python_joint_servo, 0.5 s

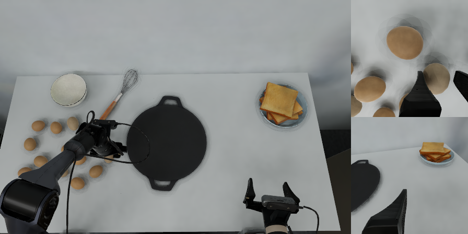R joints -2 2 2 -8 23 11, 172 -318 138, 91 -9 -40, -12 -99 -6, 100. L joints -18 106 -60 -1 47 -14, 306 195 30, -1 1 -100, -9 -100 0, 52. Camera 67 -48 985, 36 1 -93, -2 -100 -1
right.servo_j([-0.039, 0.034, 0.027, -0.133, 0.400, 0.196])
right.gripper.move(0.100)
left.servo_j([-0.311, 1.857, -1.054, -0.012, 0.825, -0.239])
left.gripper.move(0.052)

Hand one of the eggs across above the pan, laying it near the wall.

left.servo_j([-0.309, 1.867, -1.032, -0.010, 0.799, -0.240])
left.gripper.move(0.035)
